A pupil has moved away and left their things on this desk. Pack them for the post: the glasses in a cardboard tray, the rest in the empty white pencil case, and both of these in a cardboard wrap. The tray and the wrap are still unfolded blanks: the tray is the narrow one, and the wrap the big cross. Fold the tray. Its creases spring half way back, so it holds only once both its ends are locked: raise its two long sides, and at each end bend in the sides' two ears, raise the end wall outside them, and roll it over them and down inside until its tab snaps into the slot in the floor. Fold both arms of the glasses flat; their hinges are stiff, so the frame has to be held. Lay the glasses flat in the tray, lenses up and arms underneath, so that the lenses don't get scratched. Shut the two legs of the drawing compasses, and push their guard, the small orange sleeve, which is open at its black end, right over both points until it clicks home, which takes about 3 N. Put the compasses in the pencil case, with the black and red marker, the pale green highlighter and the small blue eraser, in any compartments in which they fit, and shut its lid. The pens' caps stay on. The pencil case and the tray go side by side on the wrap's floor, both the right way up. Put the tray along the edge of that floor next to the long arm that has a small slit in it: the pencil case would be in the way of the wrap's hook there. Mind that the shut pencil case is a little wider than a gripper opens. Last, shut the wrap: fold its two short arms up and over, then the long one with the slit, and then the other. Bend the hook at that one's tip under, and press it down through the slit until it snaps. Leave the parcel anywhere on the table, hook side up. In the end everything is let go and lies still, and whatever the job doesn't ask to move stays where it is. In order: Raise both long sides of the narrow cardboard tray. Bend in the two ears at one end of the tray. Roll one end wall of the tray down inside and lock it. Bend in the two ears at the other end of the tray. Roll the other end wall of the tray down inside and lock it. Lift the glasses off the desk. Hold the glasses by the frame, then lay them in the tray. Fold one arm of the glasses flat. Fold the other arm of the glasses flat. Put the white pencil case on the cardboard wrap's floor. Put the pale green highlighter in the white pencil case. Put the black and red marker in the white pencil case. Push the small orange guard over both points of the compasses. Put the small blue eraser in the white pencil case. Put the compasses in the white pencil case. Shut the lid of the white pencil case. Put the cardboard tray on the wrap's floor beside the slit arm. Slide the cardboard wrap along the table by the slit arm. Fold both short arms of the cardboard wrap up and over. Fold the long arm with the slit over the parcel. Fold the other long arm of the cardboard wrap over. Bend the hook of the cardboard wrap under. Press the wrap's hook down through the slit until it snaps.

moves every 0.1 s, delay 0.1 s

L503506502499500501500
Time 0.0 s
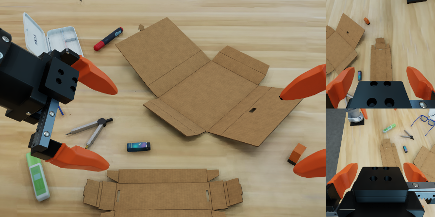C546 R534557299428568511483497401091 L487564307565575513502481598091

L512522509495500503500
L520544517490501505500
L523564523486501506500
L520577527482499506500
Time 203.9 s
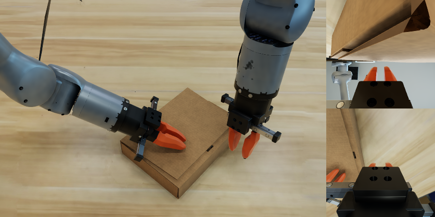C546 R537606327495598482429509570031 L512613339587549491490499401022

R509494491500500500528 L491490511501499499513
R508494492500500500510 L492490511
R508494493 L493491510
R507495494 L493491509
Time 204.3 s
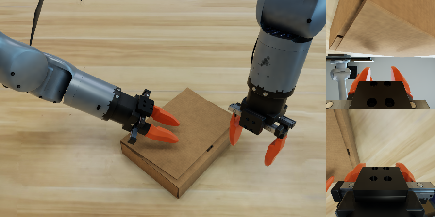C546 R539604324495598482429509570059 L509610342587549491490499400035

R507495495 L494492509
R504498497 L495492508501500499525
R502500499 L495492508501500499525
L495493508501500499514
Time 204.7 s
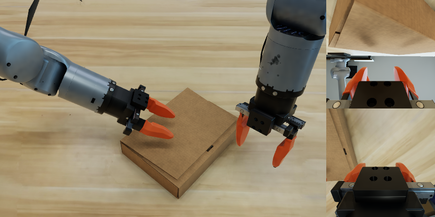C546 R541602322495598482429509570059 L507608344587549491490499401058

L495493507
L495494506
L496494506
L497494506
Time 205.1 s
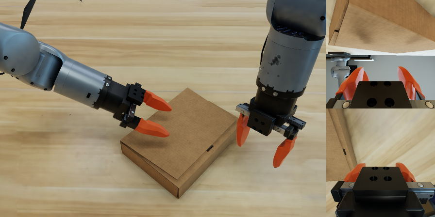C546 R542602322495598482429509570059 L505607346587549491490499401060

L497494506
L496494506
L496494506
L496494506
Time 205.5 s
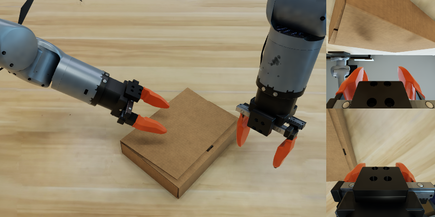C546 R542602322495598482429509570059 L504606347587549491490499401060

L496494506
L496494506
L496494506
L497494505
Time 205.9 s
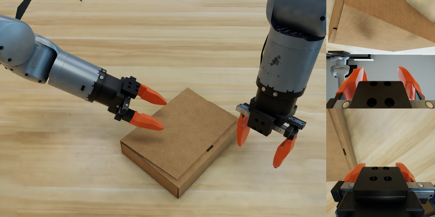C546 R542602322495598482429509570059 L503605348587548491490499401060

L498495504
L499497503
L499497503
L499497503
L499497503
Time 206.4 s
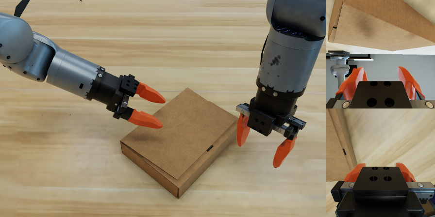C546 R542602322495598482429509570059 L502604348587548491490500401060

L500498502
hold
hold
hold
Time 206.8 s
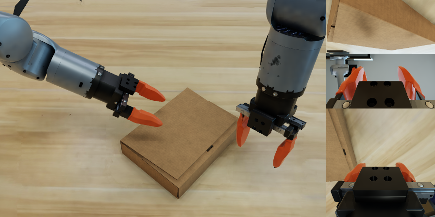C546 R542602322495598482429509570059 L502604349587548491490500401060

hold
hold
hold
hold
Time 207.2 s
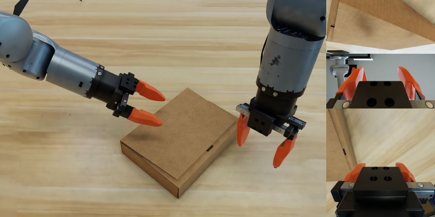C546 R542602322495598482429509570059 L502604349587548491490500401060

hold
hold
hold
hold
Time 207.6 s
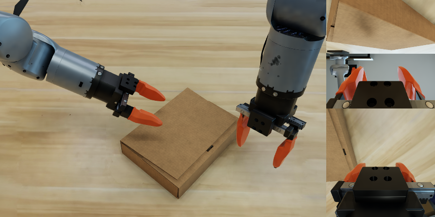C546 R542602322495598482429509570059 L502604349587548491490500401060

hold
hold
